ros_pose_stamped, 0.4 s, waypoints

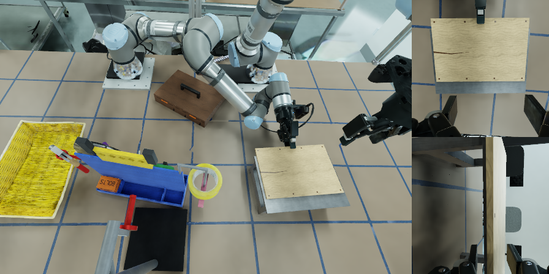R 521 395 132, 97 7 -24, 24 2 97, 37. L 640 413 412, 0 0 -100, -8 100 0, 76. Camera 860 13 813, -48 5 -87, 1 100 5
right_pose: {position: {x: 0.5205, y: 0.3950, z: 0.1316}, orientation: {x: 0.536, y: 0.579, z: 0.451, w: 0.418}}
right_gripper: {position: 0.0367}
left_pose: {position: {x: 0.6405, y: 0.4135, z: 0.4122}, orientation: {x: -0.039, y: 0.999, z: 0.000, w: 0.002}}
left_gripper: {position: 0.0759}

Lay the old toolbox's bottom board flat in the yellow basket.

right_pose: {position: {x: 0.5304, y: 0.3955, z: 0.1321}, orientation: {x: 0.536, y: 0.578, z: 0.451, w: 0.418}}
right_gripper: {position: 0.0359}
left_pose: {position: {x: 0.6405, y: 0.4136, z: 0.4121}, orientation: {x: -0.039, y: 0.999, z: 0.000, w: 0.001}}
left_gripper: {position: 0.0760}
